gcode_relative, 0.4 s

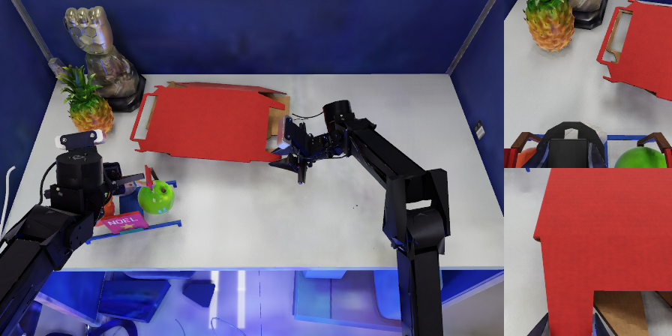R 505 -96 60, 12 85 -50, 99 -15 -1, 25. L 403 258 211, 79 12 -61, 14 -99 -1, 24. Camera 4 -4 846, 52 -4 -85, -7 -100 0

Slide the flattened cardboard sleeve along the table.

T1 G91 G1 X-30.0 Y8.7 Z0.1 A0.0 B-0.2 C-7.4 S0.6
T2 G91 G1 X0.3 Y51.2 Z-0.6 A0.1 B0.3 C2.8 S0.0
